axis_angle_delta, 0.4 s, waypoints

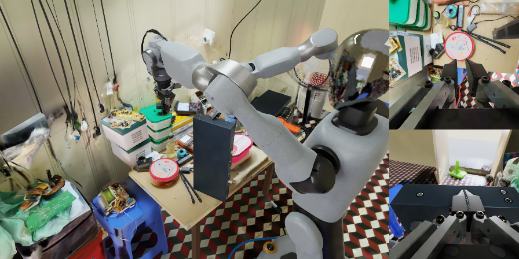R 423 161 426, -27 92 -27, 96 29 3, 1. L 602 252 419, 18 -17 -97, -98 -9 -17, 14. Camera -186 832 1023, 59 -55 -59, -68 -73 0

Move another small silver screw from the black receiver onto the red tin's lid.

right position: -0.3 -0.6 -2.1; rotation: -0.95 0.31 0.04 2.3; gripper: 0.2
left position: -5.8 -2.6 3.6; rotation: 0.74 0.67 0.01 6.5
